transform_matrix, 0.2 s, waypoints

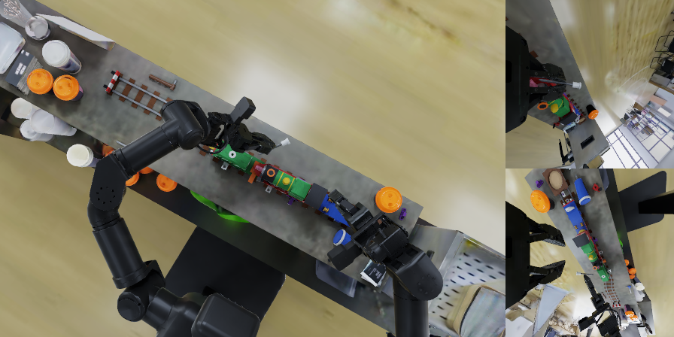R 507 -100 313, 18 45 -88, 27 83 48, 39. L 567 138 163, 30 -69 -65, -47 -71 53, 7. Camera 389 102 1438, 6 4 -100, 52 -85 0
right matrix: -0.945 0.274 0.177 0.507 0.325 0.832 0.450 -0.100 -0.024 0.483 -0.875 0.313; gripper: 0.039
left matrix: 0.829 -0.469 0.304 0.567 -0.145 -0.707 -0.692 0.138 0.539 0.530 -0.654 0.163; gripper: 0.007

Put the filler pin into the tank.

right matrix: -0.946 0.274 0.174 0.508 0.324 0.831 0.453 -0.095 -0.021 0.485 -0.875 0.309; gripper: 0.038
left matrix: 0.748 -0.599 0.285 0.531 -0.113 -0.539 -0.835 0.072 0.654 0.592 -0.471 0.224; gripper: 0.000
